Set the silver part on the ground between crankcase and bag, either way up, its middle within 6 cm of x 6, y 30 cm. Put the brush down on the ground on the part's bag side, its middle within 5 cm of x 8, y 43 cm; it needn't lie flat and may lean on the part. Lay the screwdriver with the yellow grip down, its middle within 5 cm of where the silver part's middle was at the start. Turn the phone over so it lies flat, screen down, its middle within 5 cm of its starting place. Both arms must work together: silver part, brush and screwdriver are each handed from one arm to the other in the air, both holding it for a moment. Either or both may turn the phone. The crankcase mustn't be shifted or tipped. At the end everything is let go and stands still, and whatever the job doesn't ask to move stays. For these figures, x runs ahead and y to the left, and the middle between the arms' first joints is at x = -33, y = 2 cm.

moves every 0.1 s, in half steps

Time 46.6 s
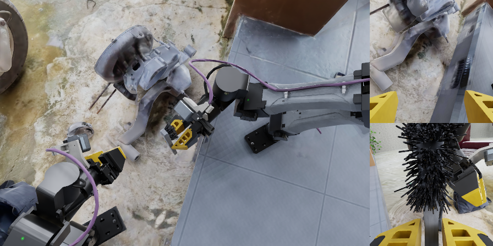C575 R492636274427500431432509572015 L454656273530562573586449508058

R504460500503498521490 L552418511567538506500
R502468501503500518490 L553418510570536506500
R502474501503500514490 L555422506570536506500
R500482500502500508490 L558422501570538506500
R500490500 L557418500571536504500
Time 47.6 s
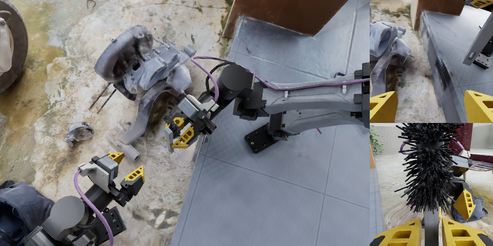C575 R493631274428495431431502572014 L470650267557533575582476448058

L540420492555524492500
L543426487553524491500
L535430489548520487500
L533428488545518485500
L530428490543518484500
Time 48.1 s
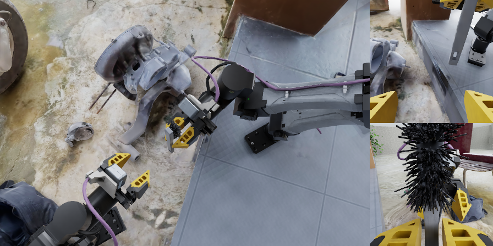C575 R493631274428495431431502572014 L475648265564525573576489436058

L531428489541518483500
L532432487540518485500
L531432484540518485500
L527432486537516483500
L520434491531512481500
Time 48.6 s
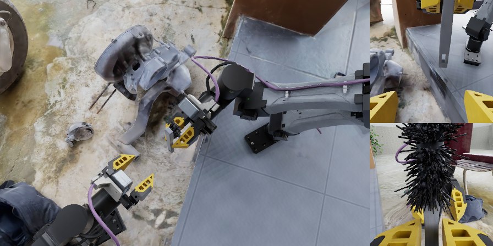C575 R493631274428495431431502572014 L477648263567522571573496432058

L517434492527510479500
L516436493527508479500
L516436493525508478500
L516436493525508478500
L512438496522506480500
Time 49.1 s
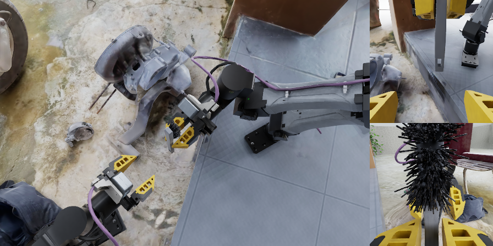C575 R493631274428495431431502572014 L478646263570518570571498430058

L508444498521504482500
L507452500517502485500
L504460500513502487500
L503470502509500489500
L501480503507500493500
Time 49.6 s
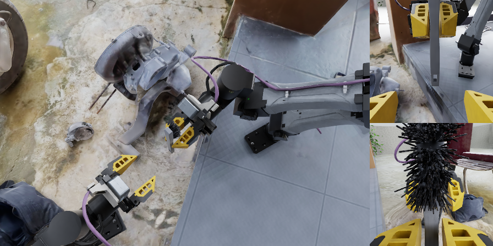C575 R493632274428495431431503572014 L480641262572509569569498428058

L498488503
L499498502
hold
L499504502
L498504503
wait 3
L518496516
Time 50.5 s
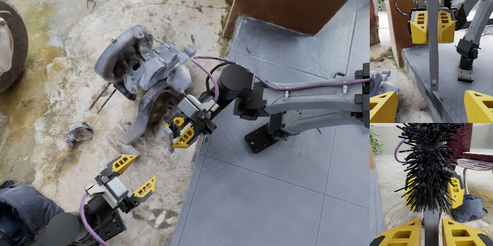C575 R493632274428495431431503572014 L480639262572506569569498428058

L538488531
L552486545
L553468547
L549442542512498489500
L540428537514498485500
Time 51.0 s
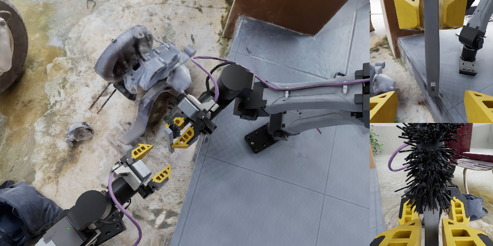C575 R493631274428495431431503572014 L489647270572517567568498427058

L534432533514496485500
L523438524513496487500
L519450519512496489500
L517458518509496489500
L516464520508496491500
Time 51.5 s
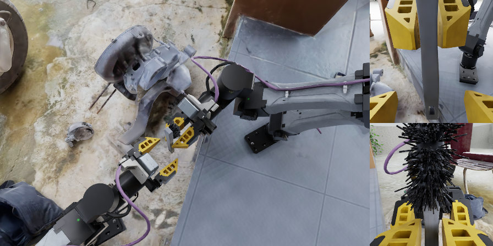C575 R493631274428495431431503572014 L493645273573514567568498427058

L516466520508496491500
L516464520508496491500
L516464520508496491500
L513462517508496491500
L510460514508496491500
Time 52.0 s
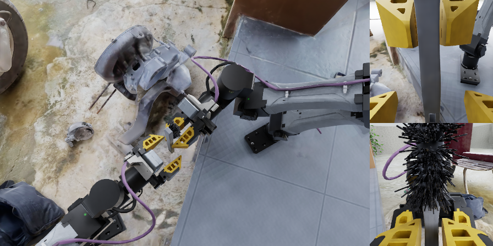C575 R493631274428495431431503572014 L495646275573513567568498427058

L507458511508496491500
L505460510507496493500
L505462510507496493500
L506464509506496494460
L505470508506496494460
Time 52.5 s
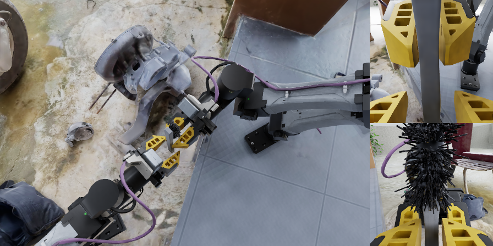C575 R493631274428495431431503572014 L495642276573509568568498427029

L501482506502496497461
L500496504500496500481
L498500503500496500486
L498500503500498500486
L498500503500498500486
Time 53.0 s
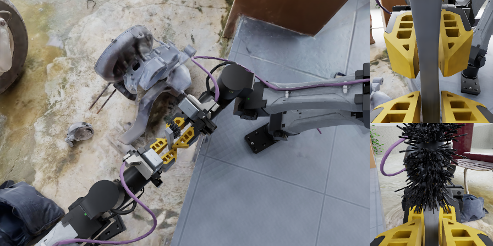C575 R493631274428495430430502572014 L496641276573508568569498427014

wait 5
R501500498500500500540
R501500498500500500540
R500500500500500500533
R500500500500500500505 L502498497
L503496495
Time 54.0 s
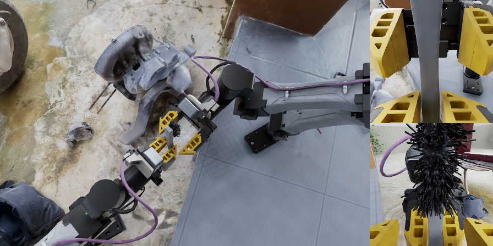C575 R493631274428495431430502572057 L495641277571509570570498429014

L503496495
L502496497
L502498497
R517502518499502497536 L482496479500502500490
R534504536500504496536 L464496463497502501490
R550512555498514485519 L437510461491500506490
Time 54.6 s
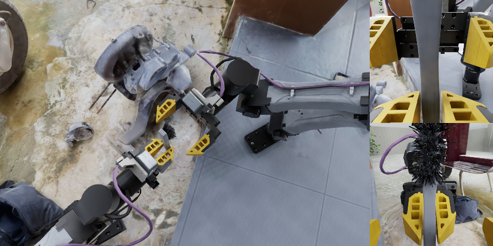C575 R495628279425494434434499575092 L493635274571502570570498429014

R561532561495520471500 L423546464479500515490
R548552540492514464500 L441584477471500524490
R544572539486518454500 L447616486460500529490
R541586544483522447500 L448626489455498531490
R548586556483532447500 L436628493453492530490
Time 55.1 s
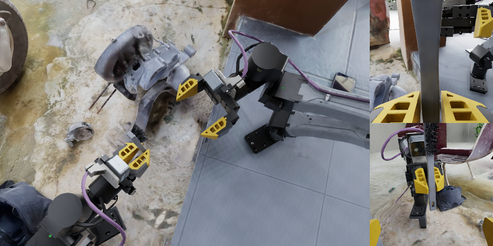C575 R505628290415502448448508585092 L478635273566509575575497434014

R552576553483534452500 L435620490454490528490
R551572551482536453500 L438612490456490525490
R548566551483538456500 L439612492456490522490
R551556551483540459500 L439604492457488520490
R553556552483542459500 L440600491458488518490
